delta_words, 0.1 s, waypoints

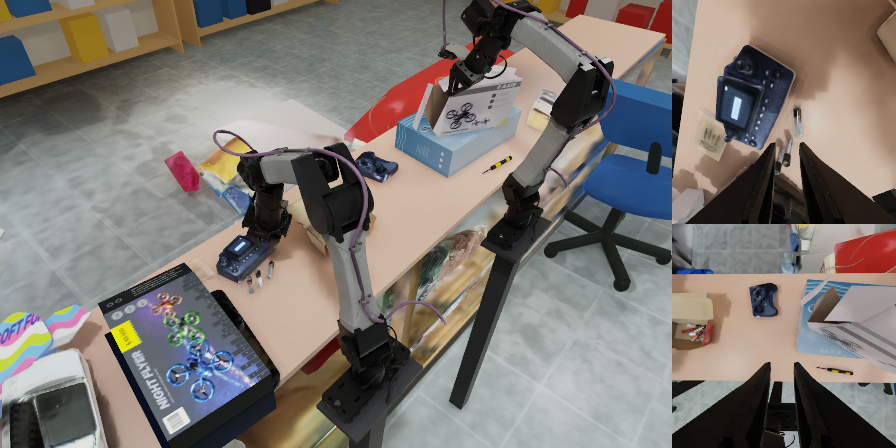R 315 553 1166, -35 88 31, 68 1 73, 23. L -168 771 800, -16 98 8, 98 17 -13, 24. Camera 857, 0 66 75, 100 0 0

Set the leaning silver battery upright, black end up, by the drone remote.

R away 1 tipaway 0 L right 6 down 9 near 4 tipnear 11 cw 5 tipright 2 open 1
